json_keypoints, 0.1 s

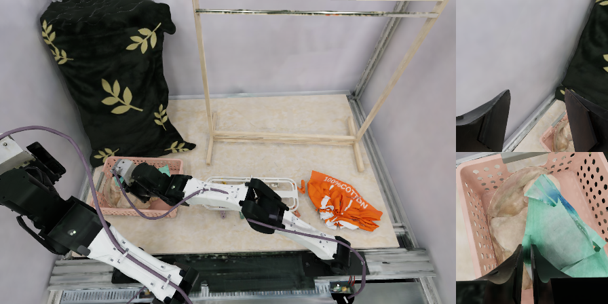R 241 351 97, 33 83 -45, 93 -37 1, 9. L 150 471 428, 75 66 0, 66 -75 0, 62. Camera -184 18 932, 56 0 -83, -3 -100 -2
{"right": {"points": [200.8, 251.5, 151.5, 227.2, 356.1, 96.8, 254.1, 345.5, 97.2]}, "left": {"points": [59.8, 391.8, 428.6, 176.9, 440.4, 428.3, 122.5, 502.0, 428.4]}}

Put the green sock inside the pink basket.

{"right": {"points": [195.1, 262.7, 137.1, 226.2, 366.4, 84.4, 244.7, 358.9, 84.4]}, "left": {"points": [59.8, 391.7, 428.7, 176.9, 440.3, 428.5, 122.6, 501.9, 428.6]}}
